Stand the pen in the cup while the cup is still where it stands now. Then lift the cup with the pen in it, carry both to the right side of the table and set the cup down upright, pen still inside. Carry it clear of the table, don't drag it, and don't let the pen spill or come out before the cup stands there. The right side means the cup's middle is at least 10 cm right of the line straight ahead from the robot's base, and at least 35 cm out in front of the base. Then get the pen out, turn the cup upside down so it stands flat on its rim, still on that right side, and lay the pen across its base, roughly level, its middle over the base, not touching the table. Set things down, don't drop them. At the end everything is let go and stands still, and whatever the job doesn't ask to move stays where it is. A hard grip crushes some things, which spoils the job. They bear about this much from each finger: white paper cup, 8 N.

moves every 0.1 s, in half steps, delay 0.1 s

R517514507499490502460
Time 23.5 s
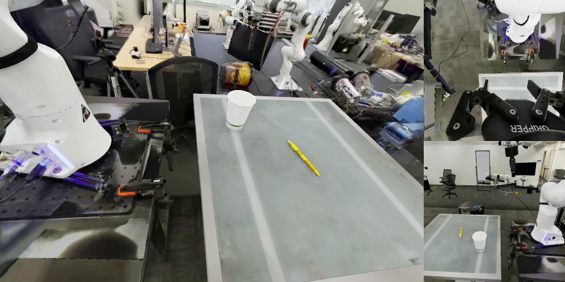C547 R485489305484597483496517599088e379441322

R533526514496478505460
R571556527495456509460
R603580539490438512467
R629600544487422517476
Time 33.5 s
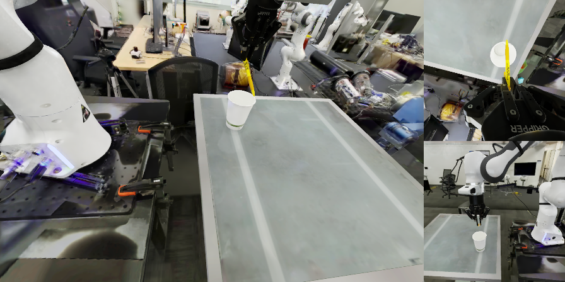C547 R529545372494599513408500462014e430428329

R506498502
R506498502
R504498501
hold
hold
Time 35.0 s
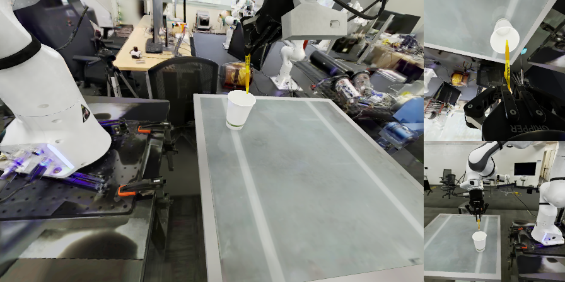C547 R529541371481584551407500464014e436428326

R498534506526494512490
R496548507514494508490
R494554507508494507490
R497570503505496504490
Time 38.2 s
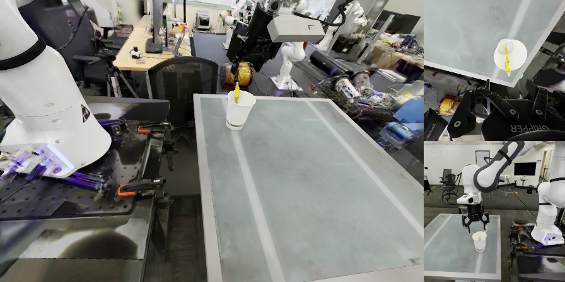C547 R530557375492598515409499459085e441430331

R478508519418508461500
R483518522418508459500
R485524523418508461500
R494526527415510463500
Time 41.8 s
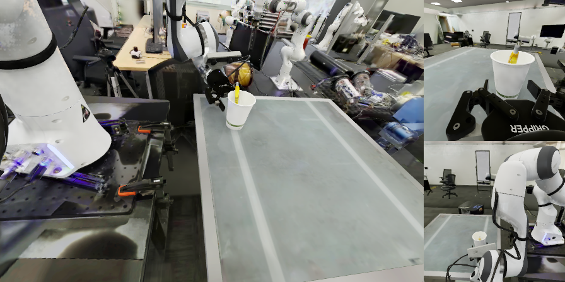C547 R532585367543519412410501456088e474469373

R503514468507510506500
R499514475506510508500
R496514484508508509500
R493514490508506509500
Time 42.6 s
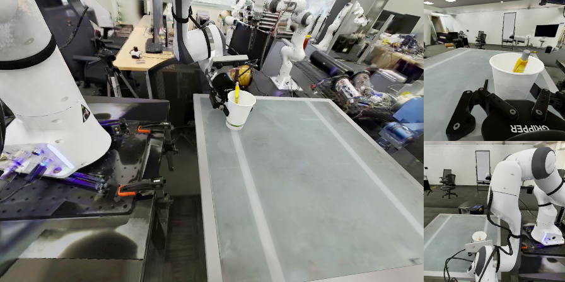C547 R535586361539519410408502460088e477469371

R491510495504504507483
R495504496503502505483
R497500497503500503487
hold
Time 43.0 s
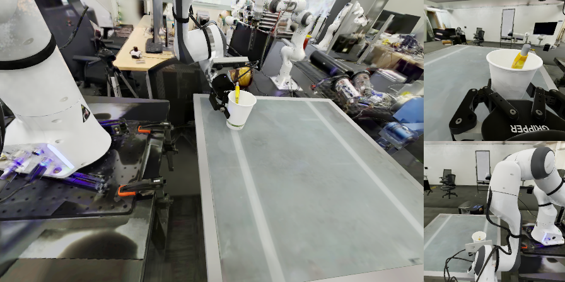C547 R534588361537522410407500462075e477469371

hold
R498496499
R498480499
R498464499
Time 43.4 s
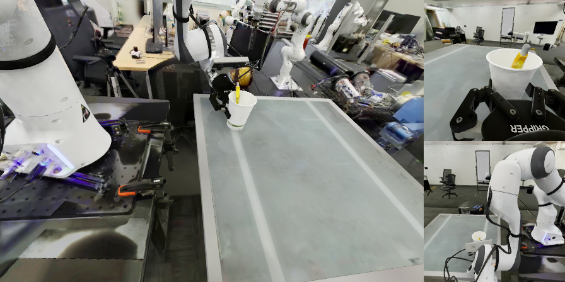C547 R534588361537523410407500462071e477468370

R498444499
R498430499
R496434499
R494442498
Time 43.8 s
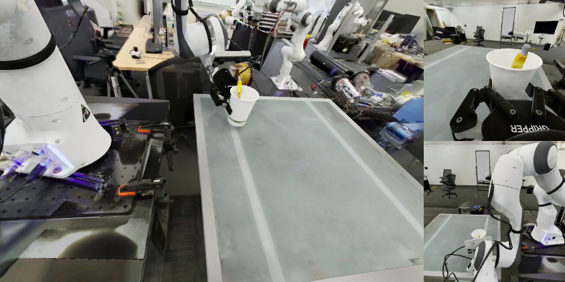C547 R534583361537524410408500462071e475465369

R495462496
R495476496
R495488496
R494492498
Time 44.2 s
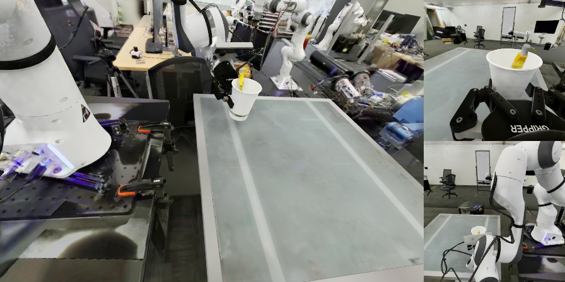C547 R534577361537524411408500462071e473460367

R496494501
R498492501
R498492501
R500492500
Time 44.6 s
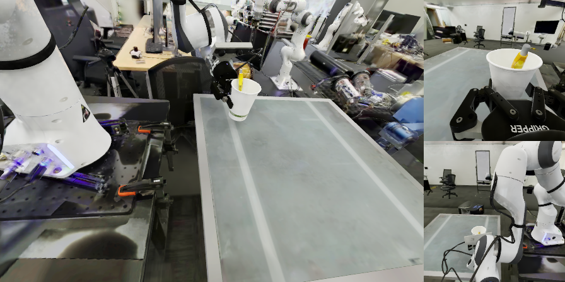C547 R534577361537525411408500461071e473460367

R500492500
R500492500
R502494501
hold
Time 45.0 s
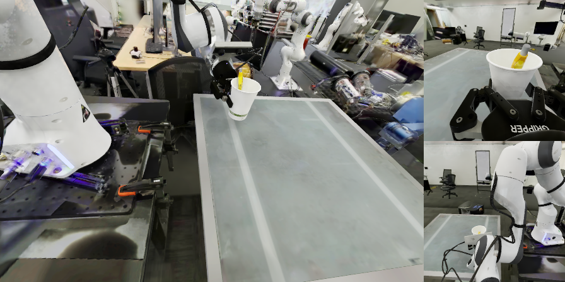C547 R533576361537524410408500462071e473460366

hold
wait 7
R515502484500504500500
R529502465500508500500
R555502433498516499500
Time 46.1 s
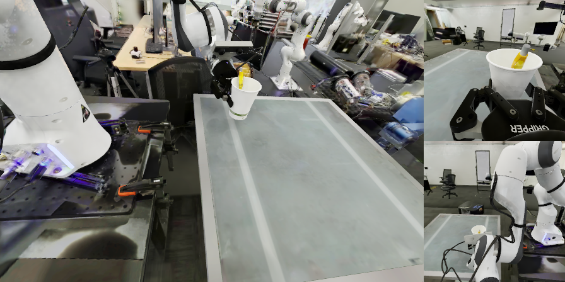C547 R534576360537523410407500462071e473460366

R577504408498520499500
R594506392499522502500
R600514388501522504500
R603522391502522507500
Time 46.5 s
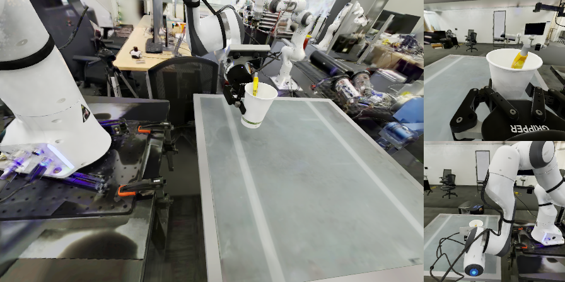C547 R541573349528521407404502471071e476460362

R602526394502520507500
R603528397501520504500
R605530399501520504500
R607530400501520504500
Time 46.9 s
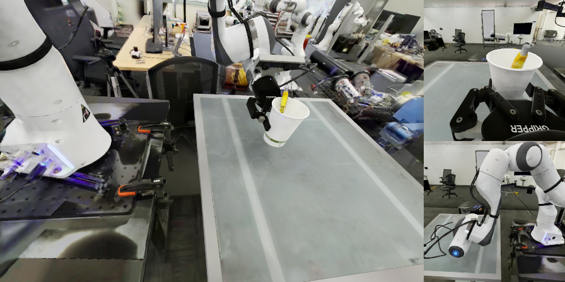C547 R556572328514522403401502487071e484463354

R608530401501520504500
R609530399503520505500
R609530399503520505500
R599536410503518505500
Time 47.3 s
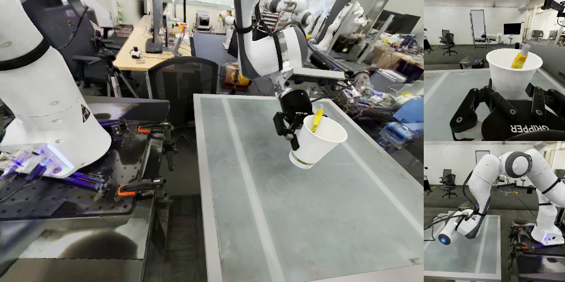C547 R570572311501522402400502499071e491470349

R592542423503516505500
R566560453503512503500
R549574477501506502500
R530580498
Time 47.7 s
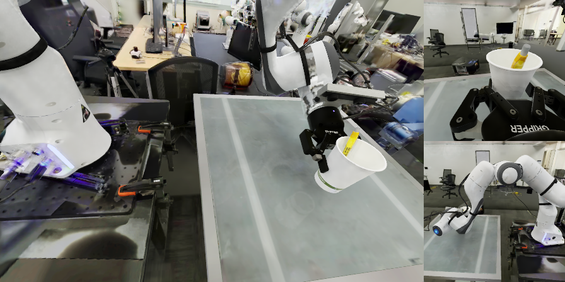C547 R581575298493522403400502508071e498480344

R521578508
R516566511
R514552510
R514536510
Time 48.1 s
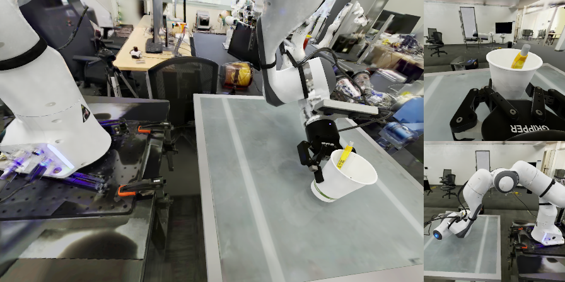C547 R582584297492522403400501509071e500488344

R512526510
R510518509
R510516509
R508516509
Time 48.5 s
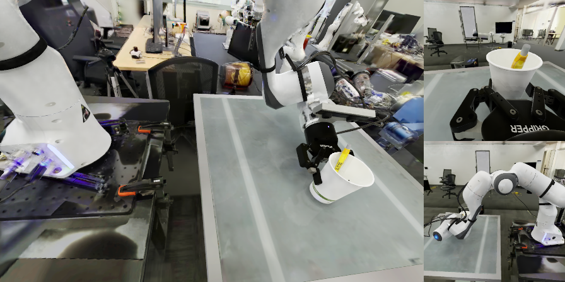C547 R583585297492522403400501509071e501490344

R506516508
R507516506501498502516
R507512504501498502516
R506508500501498502513
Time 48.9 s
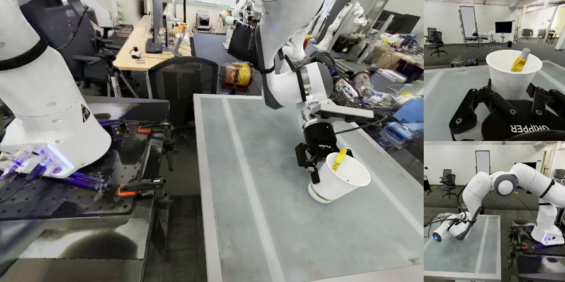C547 R583587298492522403400501509079e501491345

R505504497
R504492516
R504484537
R504468570
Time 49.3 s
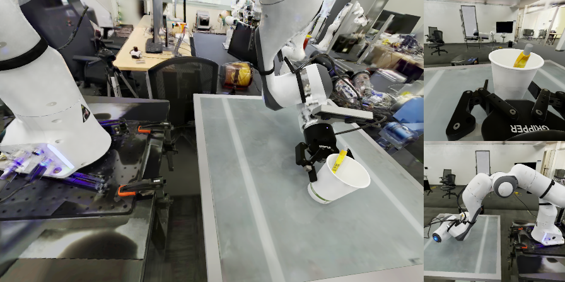C547 R584588299492522403400500508088e501493346

R503456597
R499428602519502499500
R495406601538504499500
R491382581561506497500
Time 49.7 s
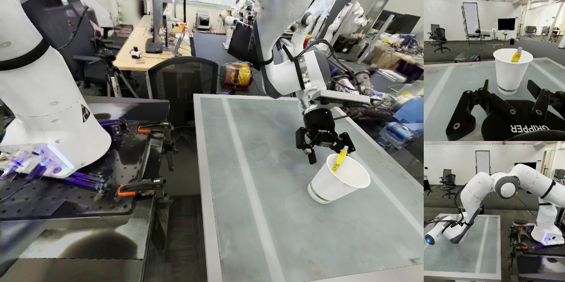C547 R587583312494528404400500506088e499490349

R490360562576504495500
R484378527587502494472
R471402500592500494472
R459438476592498494475
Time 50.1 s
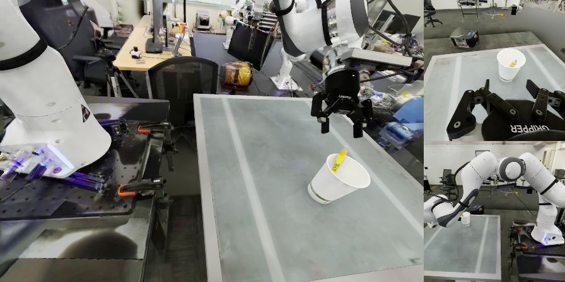C547 R591569323493555417400501509084e495475345

R450466464589498495485
R446482463587498494494
R447488468585498494500
R449486475581496493500
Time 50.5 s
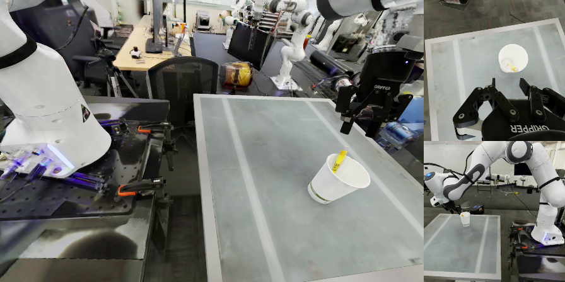C547 R591562318496591458401500510059e485455324

R452484480578496492500
R455484489567496493500
R458484494556496494500
R463488506540496497500
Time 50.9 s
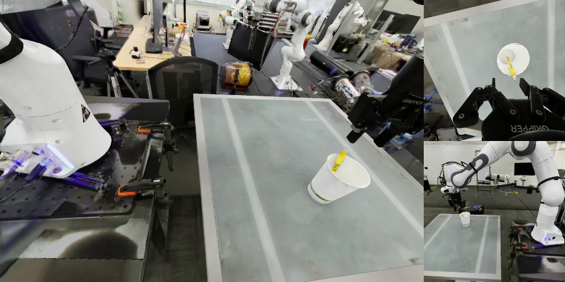C547 R589561311500600498401500511059e479449311

R466490515528494498500
R469492522515494498500
R471494527508494500500
R472496525
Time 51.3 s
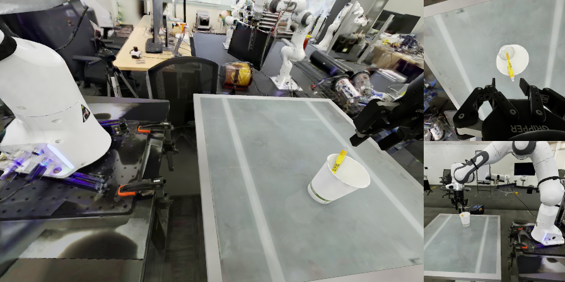C547 R589560309501599513401500510059e476449306

R470496523
R472496519
R470496516
R473496513
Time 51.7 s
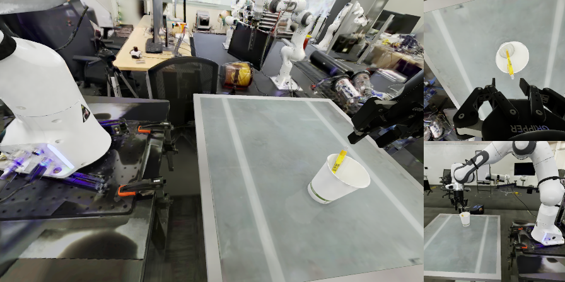C547 R588560311501599514400500509059e476448306

R477496506
R485496502
R492498500
hold
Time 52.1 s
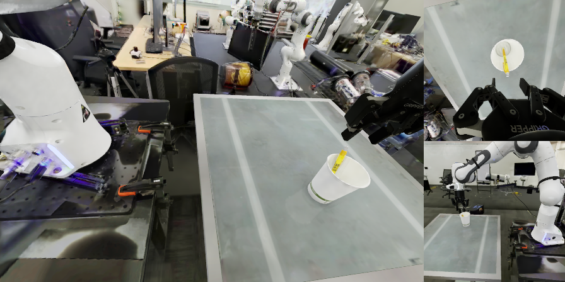C547 R585559312500599514400499508059e474447306

hold
R504502499
R506502500
R506502500
R506502500
R506502500
R506502500
R506502500
R506502500
R506502500
R506502500
R504502499
R504504501
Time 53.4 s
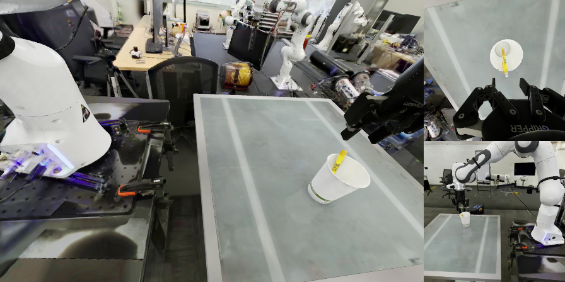C547 R585559312501599514400500508059e474446306

R502504501
hold
hold
hold
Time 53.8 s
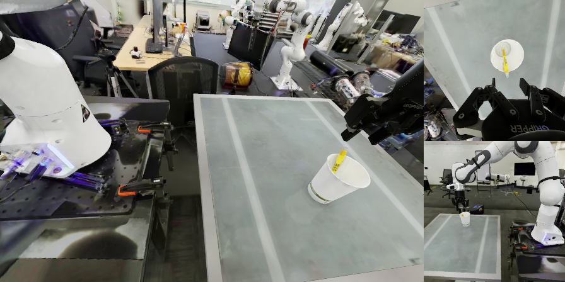C547 R585559312501599514400500508059e474447306

hold
hold
R496512493506500500471
R494524484515500498471
R493538481517500499474
